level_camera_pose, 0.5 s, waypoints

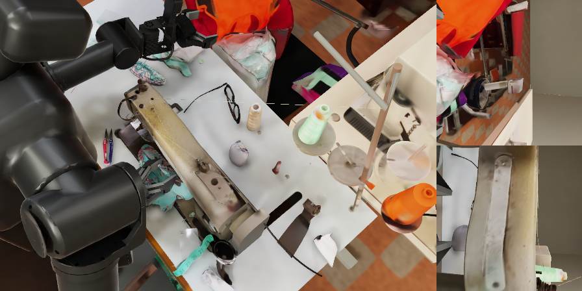R -138 975 391, 77 11 63, 64 0 -77, 52. L -22 935 856, 84 26 48, 50 -3 -87, 107. Camera 1085, 0 90 43, 100 0 0
R465744348577511563564500423052 L495734464584526548550497413107

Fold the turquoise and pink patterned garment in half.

R464740346576514563564500423042
